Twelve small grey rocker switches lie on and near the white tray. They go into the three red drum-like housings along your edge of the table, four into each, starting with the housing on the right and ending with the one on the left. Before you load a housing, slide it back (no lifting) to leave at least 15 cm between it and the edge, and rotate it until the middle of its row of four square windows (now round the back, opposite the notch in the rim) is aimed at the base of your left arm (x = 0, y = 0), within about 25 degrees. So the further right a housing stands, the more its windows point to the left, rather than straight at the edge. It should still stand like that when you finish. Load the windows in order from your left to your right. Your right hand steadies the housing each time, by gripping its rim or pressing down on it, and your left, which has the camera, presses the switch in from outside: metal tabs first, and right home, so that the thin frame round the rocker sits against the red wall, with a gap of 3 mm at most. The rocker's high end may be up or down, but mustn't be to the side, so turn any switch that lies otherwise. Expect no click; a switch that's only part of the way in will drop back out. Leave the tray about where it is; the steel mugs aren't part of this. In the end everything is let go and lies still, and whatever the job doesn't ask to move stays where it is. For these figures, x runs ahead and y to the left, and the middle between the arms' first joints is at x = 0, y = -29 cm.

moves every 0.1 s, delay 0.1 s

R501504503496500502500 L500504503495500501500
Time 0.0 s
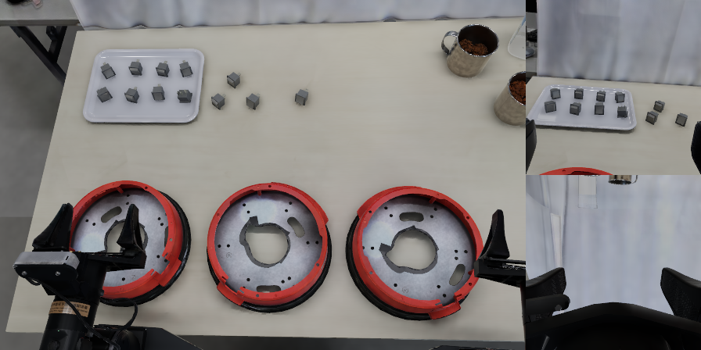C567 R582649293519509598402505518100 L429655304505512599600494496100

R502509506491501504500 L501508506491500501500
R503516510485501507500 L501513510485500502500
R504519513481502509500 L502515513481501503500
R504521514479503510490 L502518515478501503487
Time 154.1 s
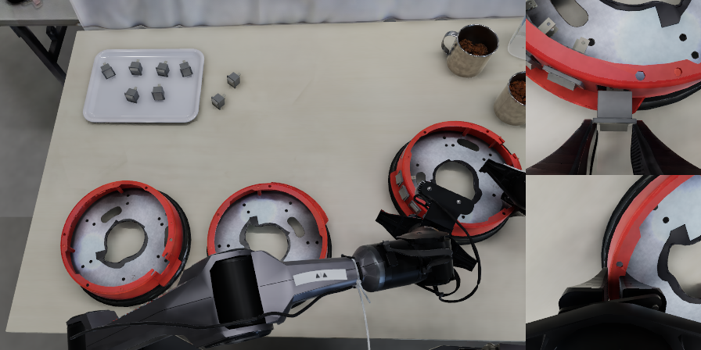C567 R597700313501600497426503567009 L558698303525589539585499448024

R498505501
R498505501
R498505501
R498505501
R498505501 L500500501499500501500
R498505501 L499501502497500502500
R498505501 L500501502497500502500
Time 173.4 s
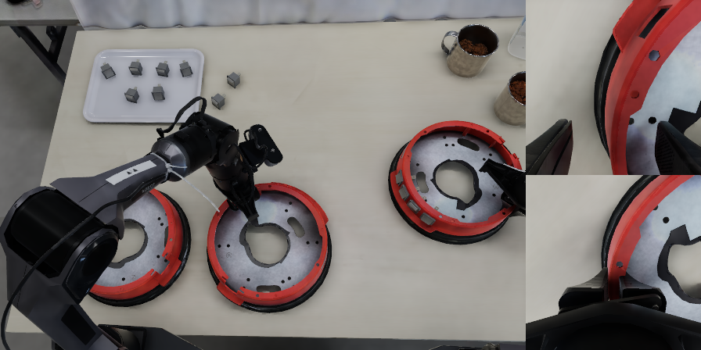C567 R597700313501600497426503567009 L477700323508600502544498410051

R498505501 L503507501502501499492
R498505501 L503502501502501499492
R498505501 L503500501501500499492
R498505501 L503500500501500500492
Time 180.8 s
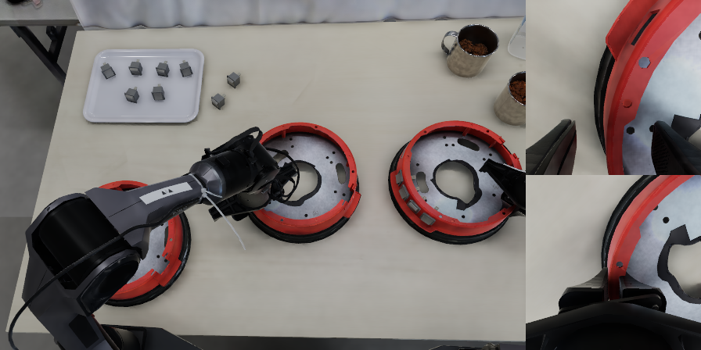C567 R597700313501600497426503567009 L483696319493599510588501548052

R498505501 L501466517498521500507
R498505501 L499474519498523501500
R498505501 L499482520498524501500
R498505501 L499486521498524501500
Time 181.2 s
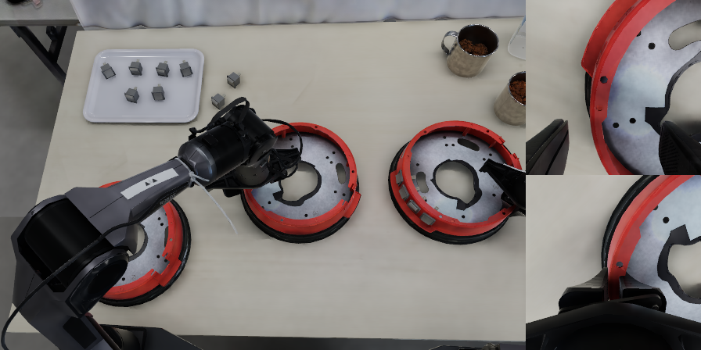C567 R597700313501600497426503567009 L483686326496599511597501525059

R498505501 L498491521498524501500
R498505501 L497495521498524501500
R498505501 L496497521498525501500
R498505501 L496498521498525501500
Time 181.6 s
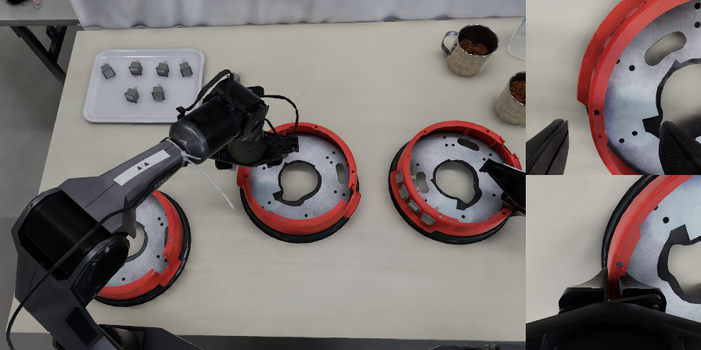C567 R597700313501600497426503567009 L482682333499599511600501498059

R498505501 L496501520499524501500
R498505501 L497504517499521501500
R498505501 L498506514499517501500
R498505501 L499508509499511500500
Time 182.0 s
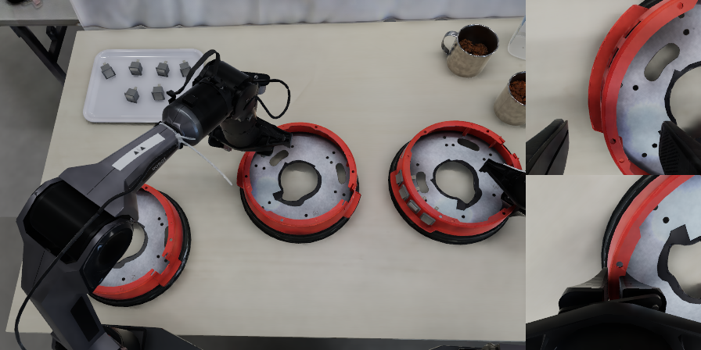C567 R597700313501600497426503567009 L481682339502599511597501474059

R498505501 L500510505499506500500
R498505501 L500511503499503500500
R498505501 L500513503499502500500
R498505501 L500515503499502500500
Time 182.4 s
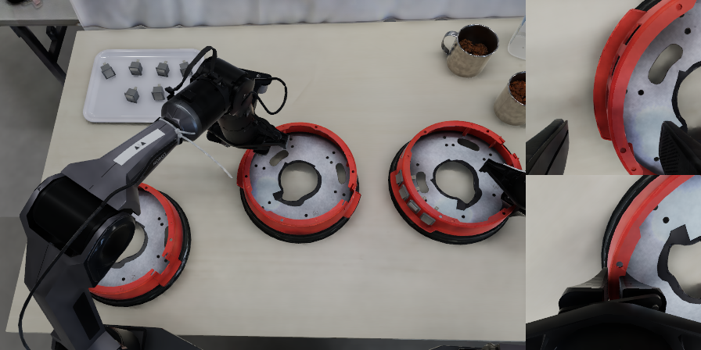C567 R597700313501600497426503567009 L480684340502599511595501468059

R498505501 L500514502498502500500
R498505501 L501511501
R498505501 L501508501
R498505501 L501506501
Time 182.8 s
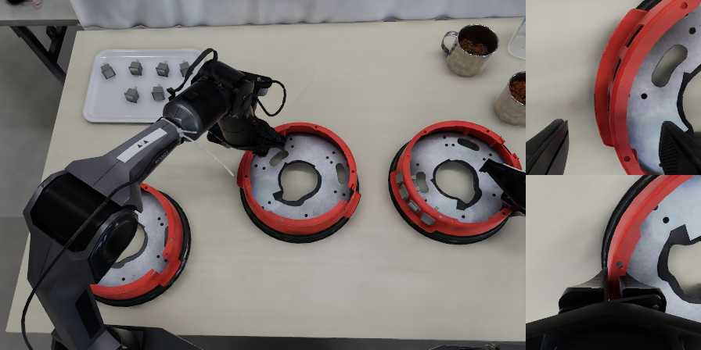C567 R597700313501600497426503567009 L480686341502599510594501467059

R498505501 L501505501
R498505501 L501505501
R498505501 L501505501
R498505501 L501504501
